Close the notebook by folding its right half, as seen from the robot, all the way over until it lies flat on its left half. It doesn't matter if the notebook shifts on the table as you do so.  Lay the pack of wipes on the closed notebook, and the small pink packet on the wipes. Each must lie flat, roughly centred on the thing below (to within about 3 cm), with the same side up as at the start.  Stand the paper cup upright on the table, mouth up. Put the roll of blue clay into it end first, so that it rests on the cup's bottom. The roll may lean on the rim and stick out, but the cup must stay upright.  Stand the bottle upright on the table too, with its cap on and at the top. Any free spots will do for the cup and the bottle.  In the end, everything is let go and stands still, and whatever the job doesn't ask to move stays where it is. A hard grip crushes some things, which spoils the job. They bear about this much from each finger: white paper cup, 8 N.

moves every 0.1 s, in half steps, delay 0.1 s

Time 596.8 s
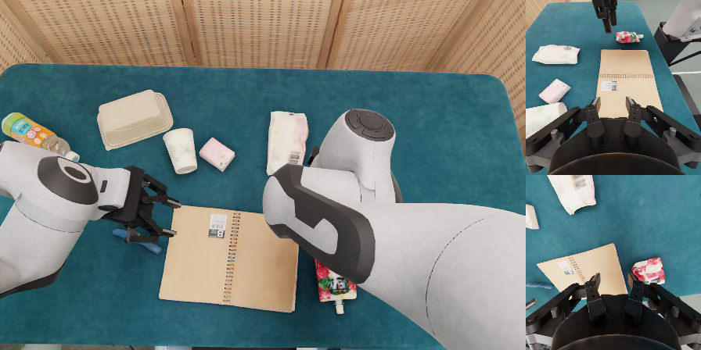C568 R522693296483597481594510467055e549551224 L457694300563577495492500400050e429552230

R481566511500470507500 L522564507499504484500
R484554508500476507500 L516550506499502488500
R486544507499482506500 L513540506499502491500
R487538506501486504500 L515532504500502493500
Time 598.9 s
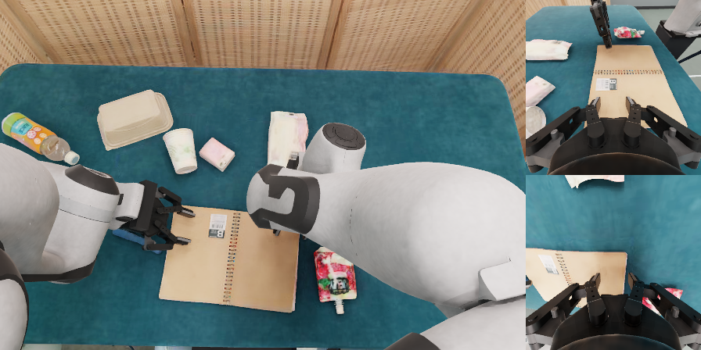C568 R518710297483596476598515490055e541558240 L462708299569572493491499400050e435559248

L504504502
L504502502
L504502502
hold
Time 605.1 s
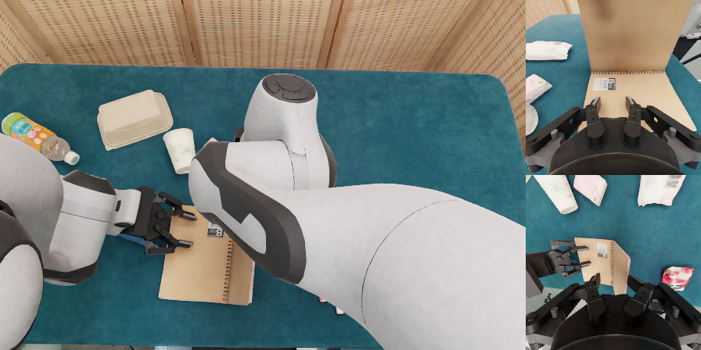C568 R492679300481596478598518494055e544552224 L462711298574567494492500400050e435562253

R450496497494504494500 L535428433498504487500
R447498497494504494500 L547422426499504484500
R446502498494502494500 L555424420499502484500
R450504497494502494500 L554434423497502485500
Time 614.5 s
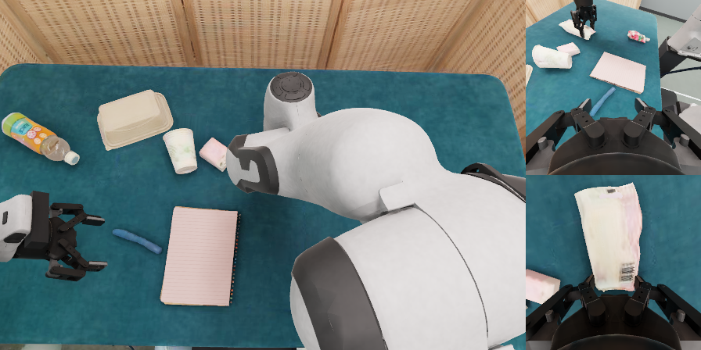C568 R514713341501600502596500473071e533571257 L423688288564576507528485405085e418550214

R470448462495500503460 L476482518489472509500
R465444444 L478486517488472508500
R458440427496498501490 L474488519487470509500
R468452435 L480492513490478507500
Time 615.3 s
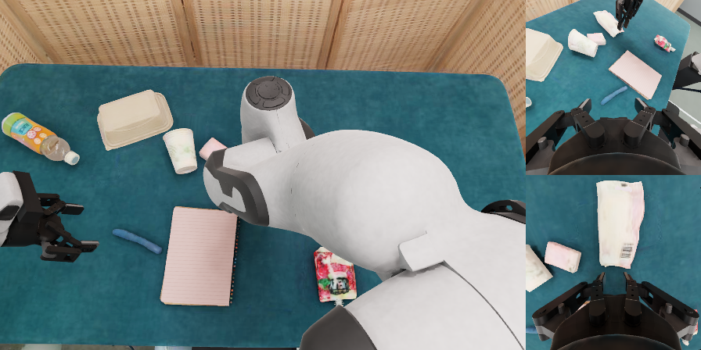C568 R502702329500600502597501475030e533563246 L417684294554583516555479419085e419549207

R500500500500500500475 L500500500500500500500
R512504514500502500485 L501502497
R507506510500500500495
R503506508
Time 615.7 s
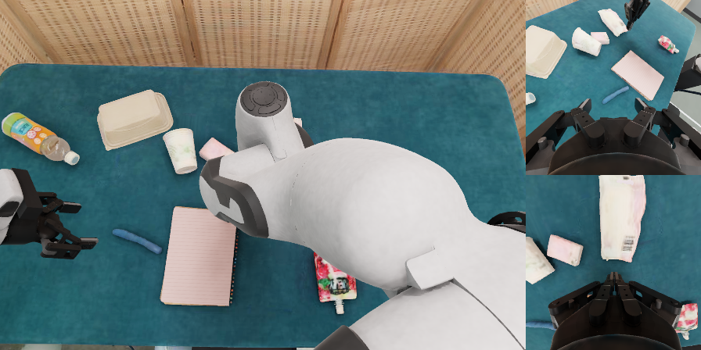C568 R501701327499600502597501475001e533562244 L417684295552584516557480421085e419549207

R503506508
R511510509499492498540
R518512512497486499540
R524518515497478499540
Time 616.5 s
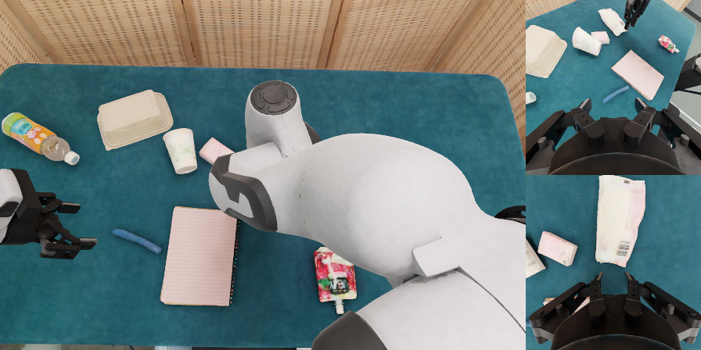C568 R506702328501600501599500485046e534562246 L416683295552584516557480421085e420549207

R504524517498480501534
R501524516498480501525
R501526516496480501516
R500522514497484502506
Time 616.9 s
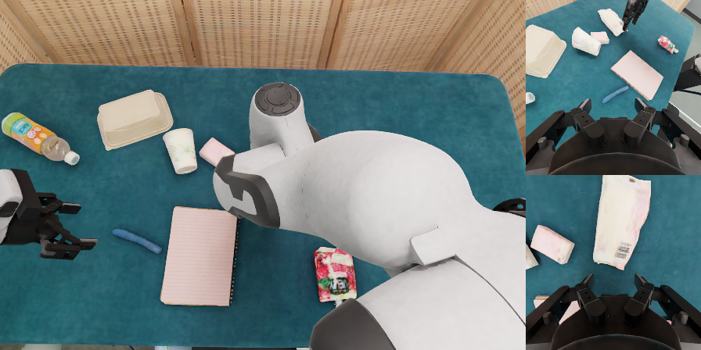C568 R508705329501600501600499494082e534563247 L417683294553584516557479421085e420549207

R498516516498490501500
R497512514498492501500
R494508513498494501500
R494508513
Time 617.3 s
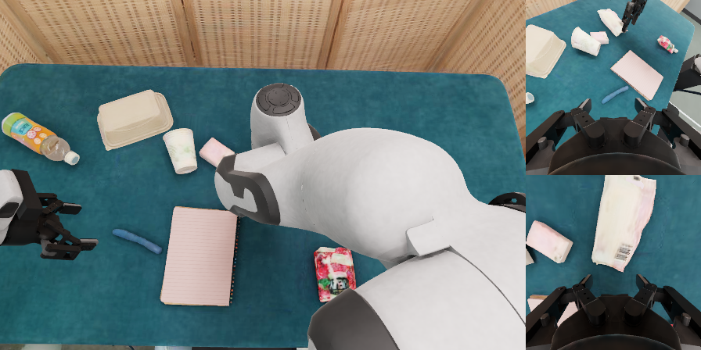C568 R508706329501600500600499497085e534564249 L417684294553583516557479420085e420549207

R496508512
R498508511
R498508511
R498508511
R498508511
R498508511
R498508511
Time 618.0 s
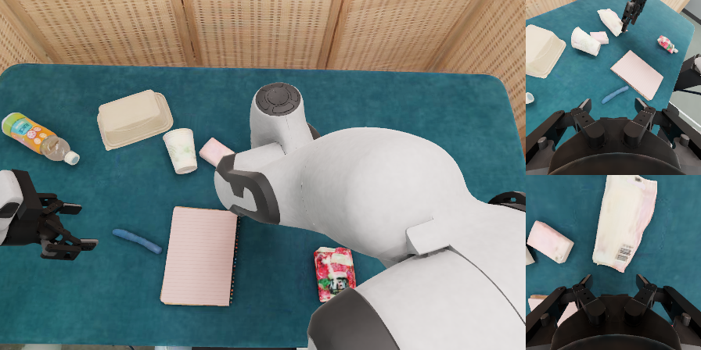C568 R508706330501600500600500498085e534564249 L417684294553583516557479420085e420549207

R497506507
R498504504
hold
hold
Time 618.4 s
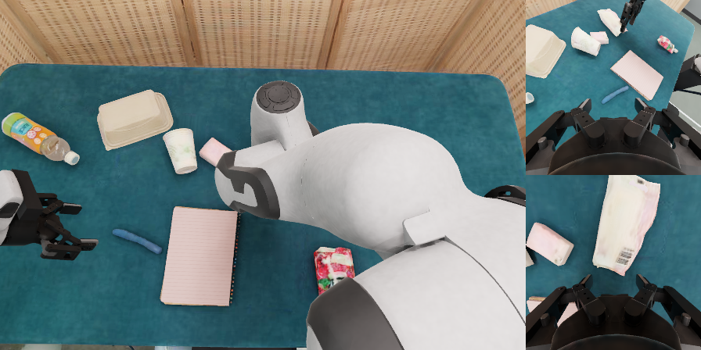C568 R508707331500600500600500499085e534565250 L417684294553583516557479420085e420549207

hold
hold
R501498497
R501498497
R501498497
R501498497
R501498497
R501498497
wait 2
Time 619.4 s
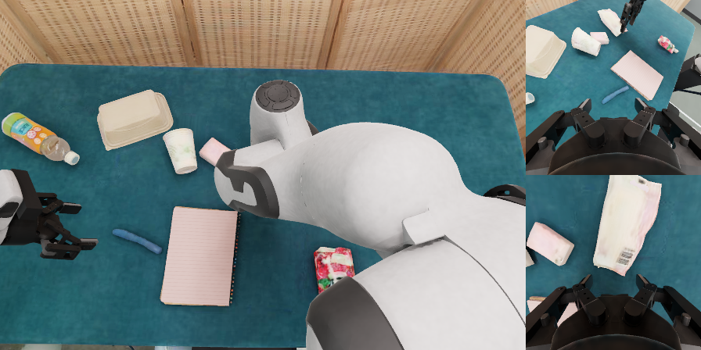C568 R508707331500600500600500499085e534565251 L417684295553583516557479420085e420549207

R500514493
R499530488
R495542489
R493548493
R480542506
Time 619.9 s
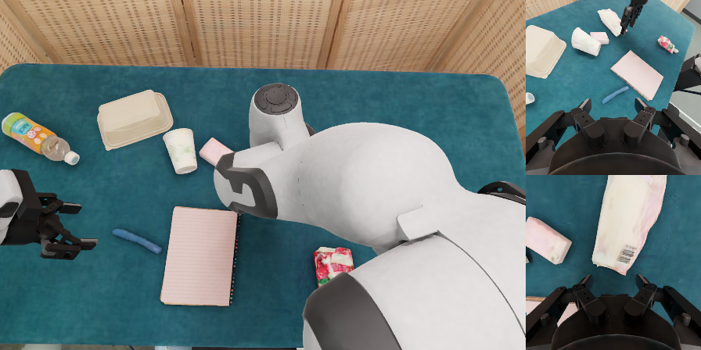C568 R507710329501600498600499500085e534566252 L417684295553583516557479420085e420549207

R470532516
R462520523506504501500
R460514527506508501500
R468510528506522501500
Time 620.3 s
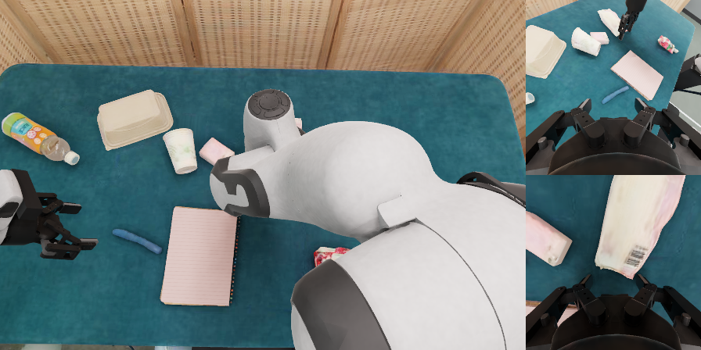C568 R504714330500600498600500501085e532569255 L417684295553583516557479420085e420549207

R477508530504534499500
R487508535504548499500
R495506539502556499500
R497506528502542499500
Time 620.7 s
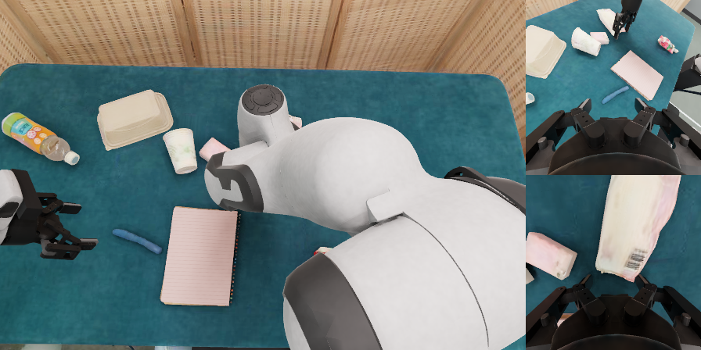C568 R502714334500600499599500486085e531571256 L417684295553583516557479420085e420549207

R501506526500540500500
R501506523500538500500
R500506522500536500500
R501506519502532499500
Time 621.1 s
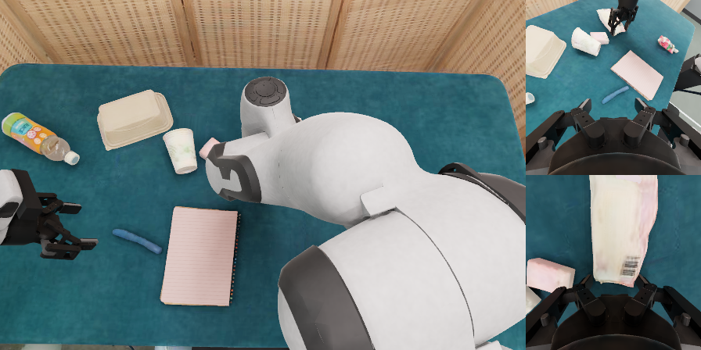C568 R503714338500600499595500469085e530573258 L417684295553583516557479420085e420549207

R499506517502526499500
R499506517500524500500
R499504517500522500500
R500504514500520500500
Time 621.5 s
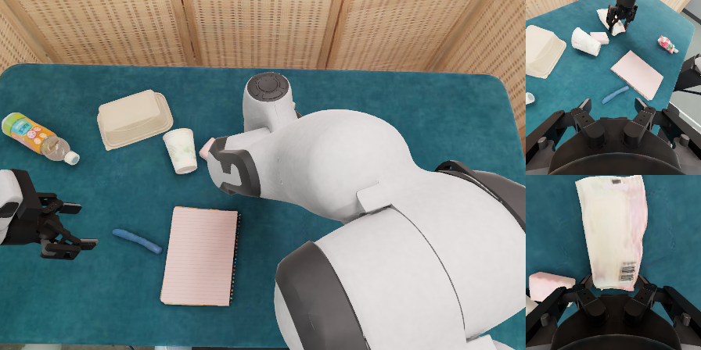C568 R504715340500600499591499459085e530574259 L417684295553583516557479420085e420549207

R499504510500516500500
R496504505500512500500
R495504503500510500460
R494504502503508501460
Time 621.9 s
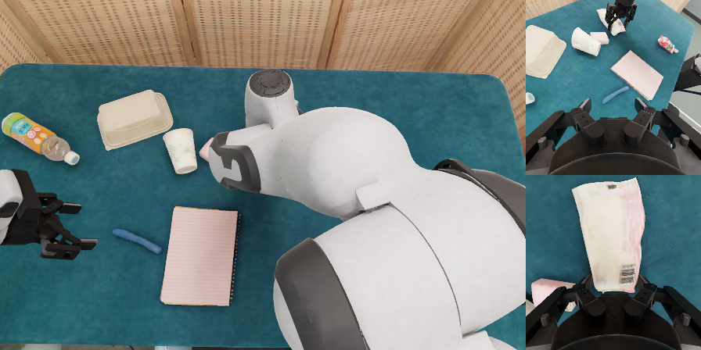C568 R505715342500600499590499456083e529574259 L417684295553583516557479420085e420549207

R496504501503508501460
R496510498500508500460
R496510498500508500460
R496510498500508500460
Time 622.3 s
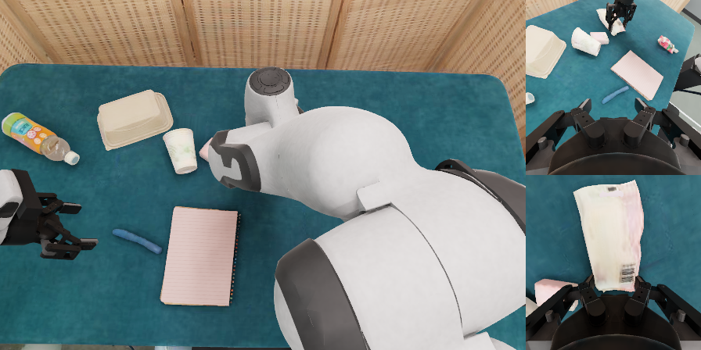C568 R505714342500600500589500455071e529574259 L417684295553583516557479420085e420549207

R496510498500508500460
R496510498500508500490
R496510498
R496510498
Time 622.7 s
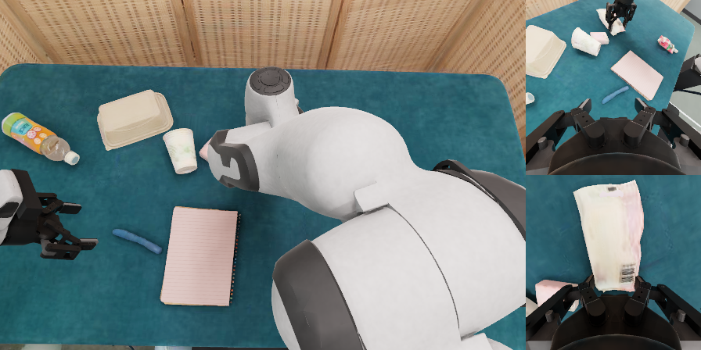C568 R505714342500600500589500454071e529574259 L417684294553583516557479420085e420549207

R498510497
R498510497
R498510497
R498510497
R498510497
R498510497
R498510497
R498510497
R498510497
R493482490
R489452483
R491450482
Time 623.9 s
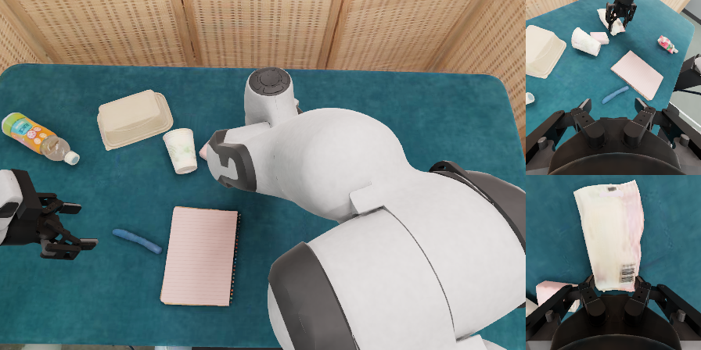C568 R504714342500600500588500452071e528574258 L417684294553583516557479420085e420549207

R481430465500494500490
R477416451503492501490
R474406433503488501490
R484420441502490499490
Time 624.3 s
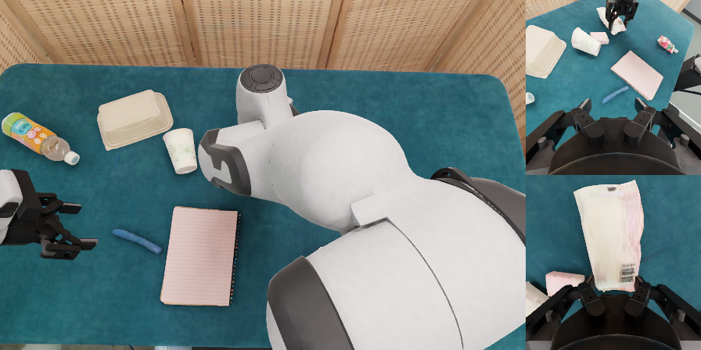C568 R500709339500600499588500453071e528571255 L417684294553583516557479420085e420549207

R487428430503488498490
R484436422503488498490
R479440411503486498490
R484448426503488498490
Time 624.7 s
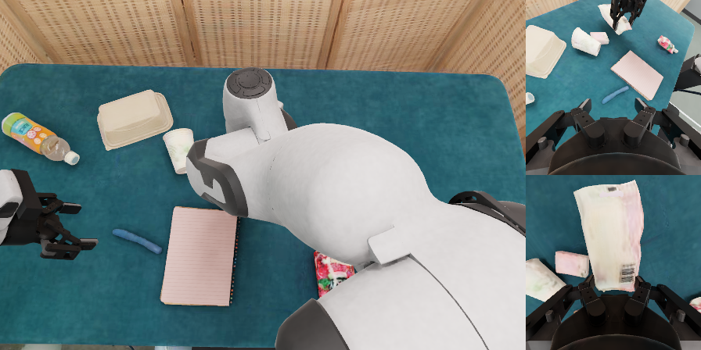C568 R495702331500600498590500457071e529565248 L417684294553583516557479420085e420549207

R479450422504488499490 L492496510495490503500
R477454419504486499490 L483492518492482506500
R472456411504484499490 L475488527489474509500
R481460428504486499490 L477490523491478511500
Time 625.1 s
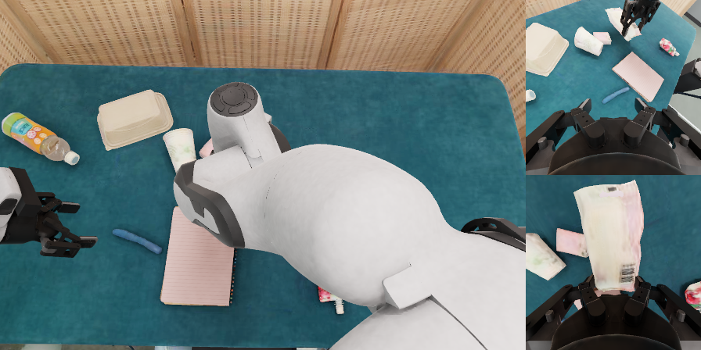C568 R490699321500600497592499462071e530561242 L416683296552583517561477424085e420549207

R477464426507486500490 L472492523490478514500
R478468423507486500490 L470492523487474516500
R472470415507486500490 L463492524486470519500
R479472432507488500490 L467494519489478517500
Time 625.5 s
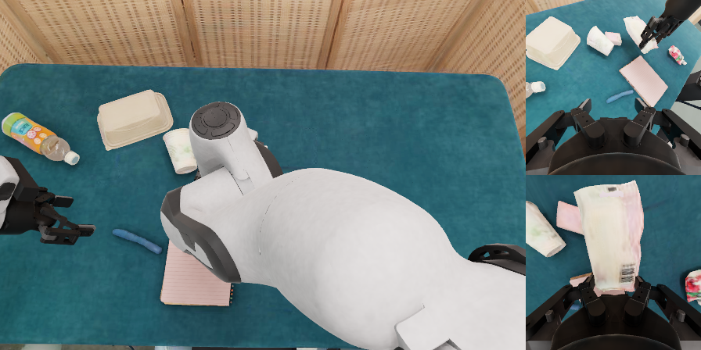C568 R485697310501600496594498467071e531558237 L414681300548586518570475433085e420549207

R475474430508488502490 L466494521491476516500
R474478428508486502490 L464494522489474517500
R468482420511484502490 L459494525488470518500
R478482438510486501490 L466496521488478515500
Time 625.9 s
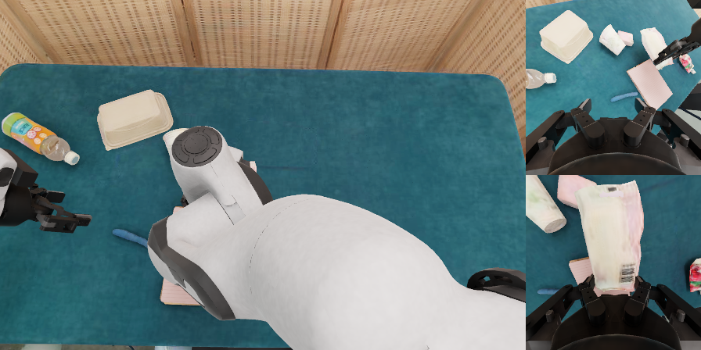C568 R479697299501600496596498471071e531557232 L411680303542589519579475444085e421549208

R476486435508486502490 L465496523488476515500
R474488433509486503490 L462496526488474518500
R469492425509484503490 L458496531486470519500
R479490440509488503490 L465496526491478516500
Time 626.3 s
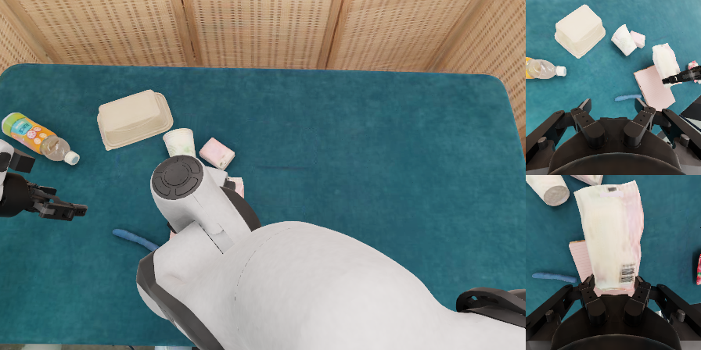C568 R474699289501600496597498477071e530556230 L407679306535592518586475456085e422549209

R478498438509488503490 L463496527491476516500
R476506439509488503490 L461496528489472517500
R472514432509486503490 L456496532488468518500
R478508450508488502490 L465496526491476516500
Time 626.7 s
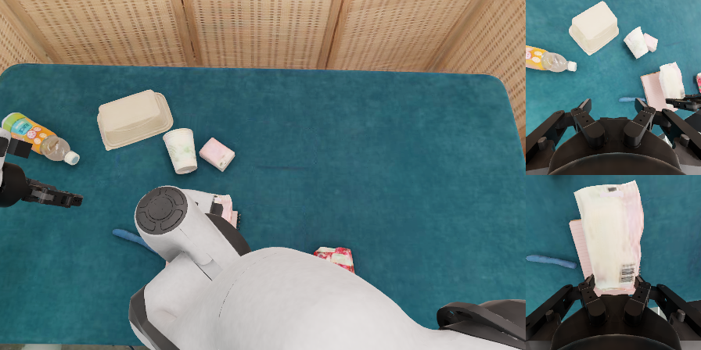C568 R469701279501600496598498481071e529556228 L404678309529594516592477469085e423549212

R482522459508490502490 L460496534488472518500
R487534473507494503490 L452494539484464520500
R493534486507496503490 L446490548482456524500
R496530493507496503490 L443490555482452524500
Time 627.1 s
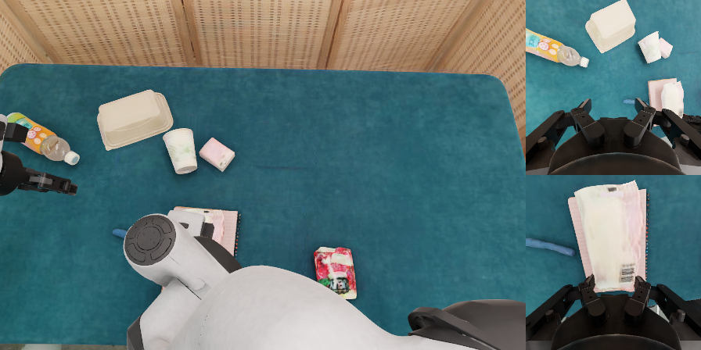C568 R466706272502600497599498484071e526557228 L400677313521597513597481485085e423549215

R496516501507496503490 L457492543488466518500
R495504503507494503490 L459494539487468516500
R493498504508494504490 L463496534487470513500
R495500503505494504490 L463492532486470514500
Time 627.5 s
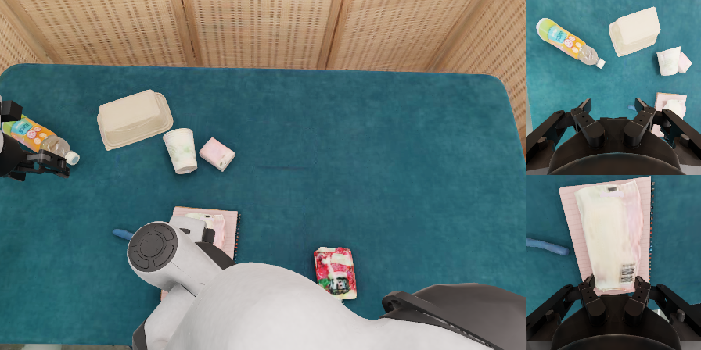C568 R466710271502600497599498484071e523559230 L394676319512599509599488505085e423550221

R495500503505494504490 L472492526491478511500
R497500502505494504490 L473492525492482510500
R497500502505494504490 L476494521492482510500
R497502502505494504490 L474492519492484510500
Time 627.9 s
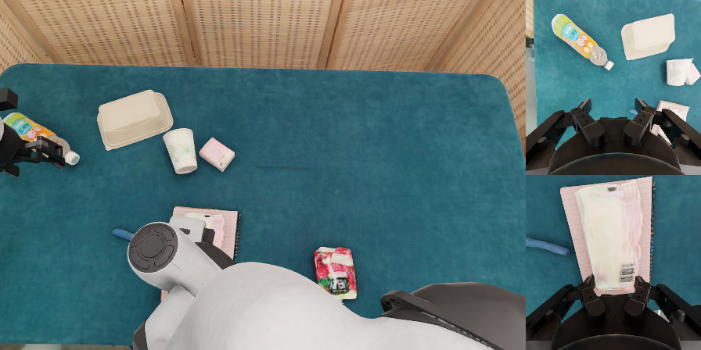C568 R466710271501600498599498484071e523559230 L391676322507600505598492517085e422551225

R497502502505494504490 L474492519492484510500
R498504501505494504490 L476492521492484510500
R498504501504494502490 L476492521492484510500
R498504501504494502490 L481492518496488508500
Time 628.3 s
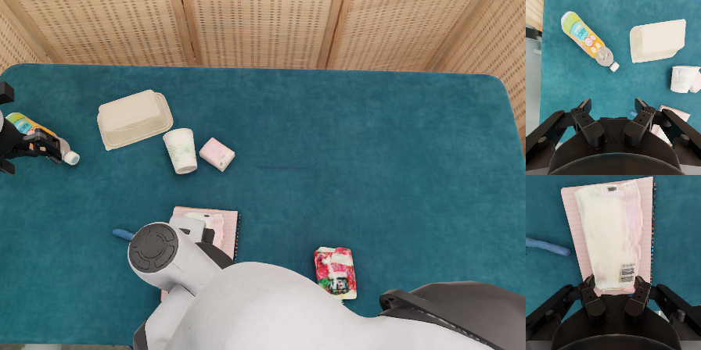C568 R466710272501600498599499484071e523559230 L389676324504600501597496525085e422551228

R498504501504494502490 L484492513497492507500
R498504501504494502490 L487492509499496506500
R498502501504494502490 L489492505499498506500
R498502501504494502490 L489490505500498507500
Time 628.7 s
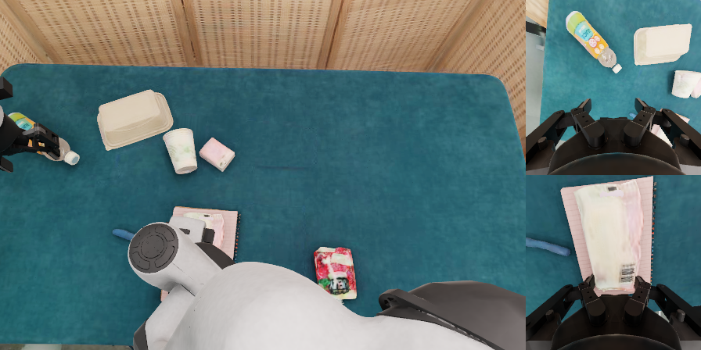C568 R466710272501600498599499484071e523559230 L388676325503600499596497529085e421552230

L491490504500498507500
L492490506
L492490506
L492490506
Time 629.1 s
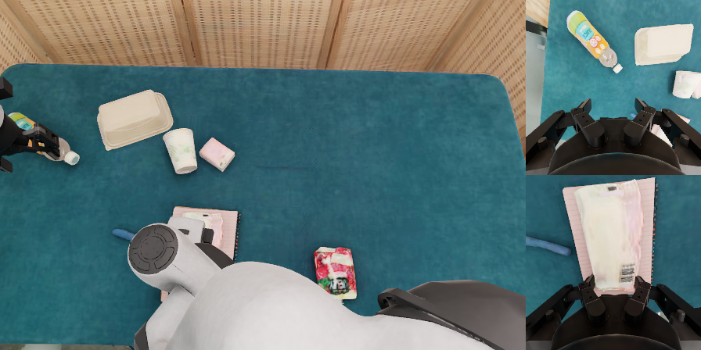C568 R466710272501600499599499485071e523559230 L388676325503600499596498529085e421552230

L492490506
L492490506
L493490504
L495494503
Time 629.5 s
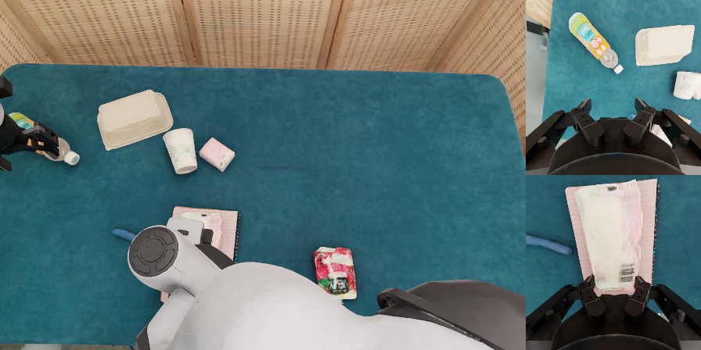C568 R465711272500600499599499486071e523559230 L387675325501600499596499529085e421552230

L497496499
hold
hold
hold
R502500499500502500514
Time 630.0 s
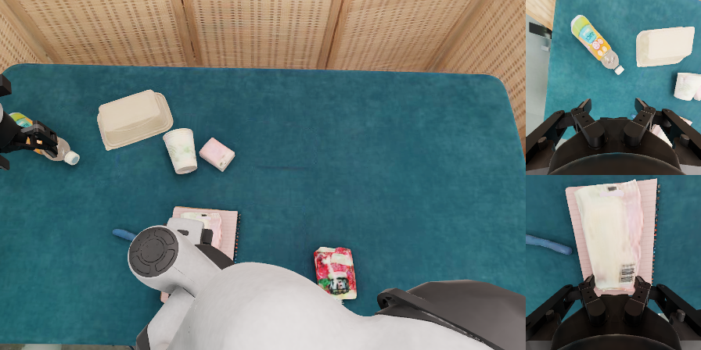C568 R465711272500600500599500487071e523559230 L387675326501600499596500530085e421552230

R502500499500502500514
R502500499500502500514
R503500501501502502508
R501496502
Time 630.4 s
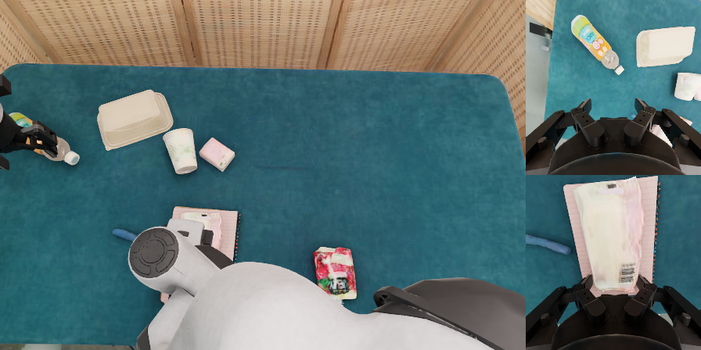C568 R465711271501600499599499486085e522559231 L387675326500600499596500530085e421552230

R502492503
R504490502
R504490502
R504490502
R504490502
R503490501
R504452507
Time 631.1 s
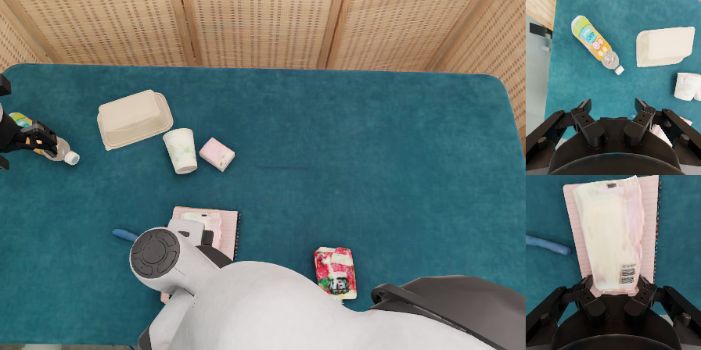C568 R465712272500600500599500486085e522559231 L387675326500600499596500530085e421552230

R504414514
R509404539
R514406560
R518420577
